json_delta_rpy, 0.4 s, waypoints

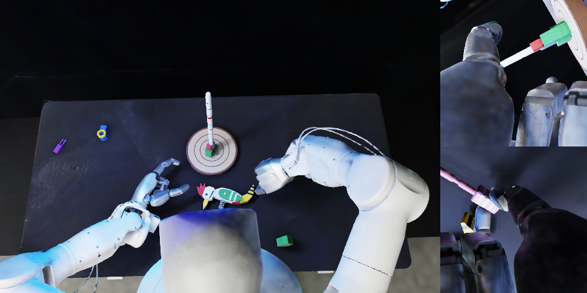R 402 -152 32, 21 4 -98, 20 -98 0, 10, tips -42 -85 197, -41 -102 197, -26 -75 100, -5 -78 94, 13 -85 83. L 412 117 76, 30 -92 -26, 89 37 -26, 78, tips -54 54 199, -55 144 199, -25 76 99, -4 79 94, 15 84 84. Camera 67 -8 1231, 36 0 -93, -1 -100 -1

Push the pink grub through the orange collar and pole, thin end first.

{"right": {"position": {"x": 0.4, "y": -1.0, "z": 8.0}, "rotation": {"roll": -0.1, "pitch": 0.1, "yaw": 0.1}, "grip": 0.00, "little": {"little_x": 0.0, "little_y": -0.1, "little_z": 0.0}}, "left": {"position": {"x": 0.0, "y": 0.1, "z": 0.0}, "grip": 0.83, "thumb": {"thumb_x": 0.1, "thumb_y": 0.6, "thumb_z": 0.0}, "index": {"index_x": 0.1, "index_y": -0.2, "index_z": 0.0}}}
